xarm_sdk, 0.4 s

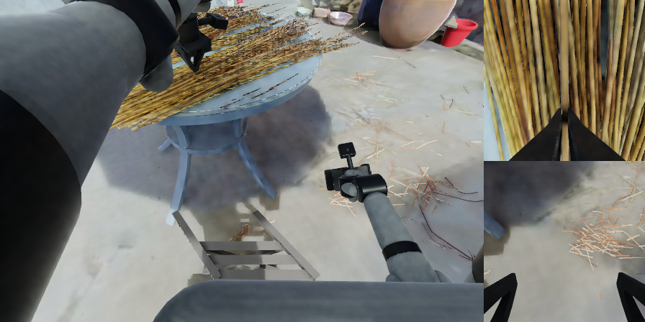R 592 -282 -287, 73 -13 -67, 3 -97 23, 89. L 690 191 39, 24 0 -97, -72 -67 -18, 5. Base. Camera 66 57 335, 69 0 -73, 1 -100 0
right.set_servo_cartesian([592.1, -282.0, -287.1, 161.4, -45.2, 15.3])
right.set_gripper_position(840)
left.set_servo_cartesian([690.4, 191.0, 38.8, -169.6, -9.6, -48.7])
left.set_gripper_position(48)
base.move(0.0, 0.0, 0.0)

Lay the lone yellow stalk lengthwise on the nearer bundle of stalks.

right.set_servo_cartesian([592.2, -282.0, -287.0, 161.3, -45.2, 15.3])
right.set_gripper_position(846)
left.set_servo_cartesian([692.1, 191.6, 38.7, -168.9, -9.5, -48.6])
left.set_gripper_position(0)
